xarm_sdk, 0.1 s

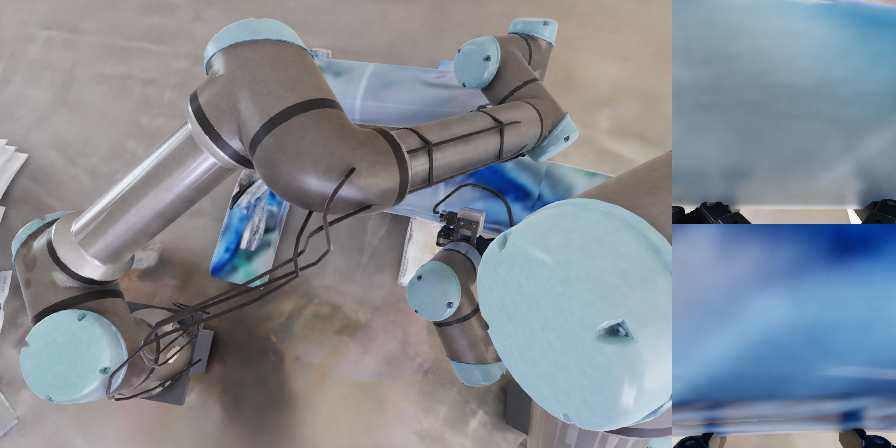R 327 -227 159, 55 -48 -69, -24 -88 41, 88. L 424 -237 159, -65 -9 -75, 23 92 -31, 88. Camera 80 34 937, 27 6 -96, 15 -99 -2
right.set_servo_cartesian([327.0, -226.5, 159.2, 148.9, -36.6, 4.3])
right.set_gripper_position(850)
left.set_servo_cartesian([423.8, -236.8, 158.6, -157.7, -35.6, 152.3])
left.set_gripper_position(850)

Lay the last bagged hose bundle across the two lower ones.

right.set_servo_cartesian([322.9, -217.8, 146.7, 155.0, -39.0, 1.0])
left.set_servo_cartesian([411.2, -227.7, 142.1, -163.6, -37.5, 156.7])
left.set_gripper_position(849)
